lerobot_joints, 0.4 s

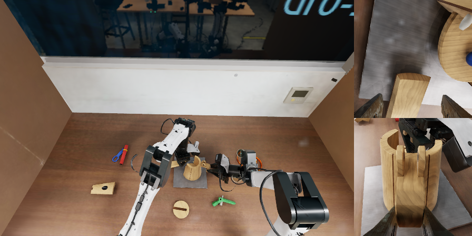R joints 2 105 41 14 -62 -47, 343 -83 89, 25 90 -36, 96 -27 0, 21. L joints -25 147 131 -86 1 46, 405 61 38, -20 6 -98, -93 -33 17, 52. Camera -45 70 889, 66 1 -75, 3 -100 1
{"right_j1.pos": 2.4, "right_j2.pos": 104.8, "right_j3.pos": 40.9, "right_j4.pos": 13.8, "right_j5.pos": -62.3, "right_j6.pos": -47.2, "right_grip.pos": 22, "left_j1.pos": -24.8, "left_j2.pos": 147.1, "left_j3.pos": 131.3, "left_j4.pos": -85.7, "left_j5.pos": 1.3, "left_j6.pos": 46.2, "left_grip.pos": 56}

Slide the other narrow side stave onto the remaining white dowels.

{"right_j1.pos": 2.4, "right_j2.pos": 104.8, "right_j3.pos": 40.9, "right_j4.pos": 13.8, "right_j5.pos": -62.3, "right_j6.pos": -47.2, "right_grip.pos": 17, "left_j1.pos": -25.0, "left_j2.pos": 145.8, "left_j3.pos": 126.3, "left_j4.pos": -82.0, "left_j5.pos": -0.5, "left_j6.pos": 46.3, "left_grip.pos": 57}
